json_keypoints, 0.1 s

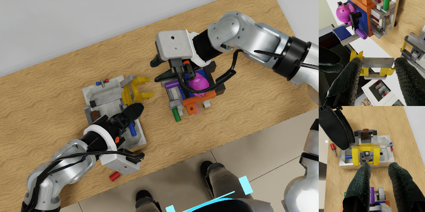R 330 -20 233, 12 77 -63, 99 -14 1, 22. L 284 58 192, 41 -75 -52, 10 60 -79, 41. Camera 85 78 951, 24 -10 -97, -38 -92 0
{"right": {"points": [316.2, -112.5, 308.4, 309.4, -17.4, 232.6, 350.7, -23.3, 233.0]}, "left": {"points": [234.6, 147.7, 254.0, 286.7, 75.9, 167.7, 280.3, 39.2, 215.8]}}

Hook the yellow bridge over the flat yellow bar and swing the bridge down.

{"right": {"points": [317.6, -106.9, 305.9, 310.5, -11.8, 230.2, 352.1, -17.6, 230.6]}, "left": {"points": [234.8, 147.2, 254.1, 283.7, 61.6, 185.0, 281.7, 49.8, 201.0]}}
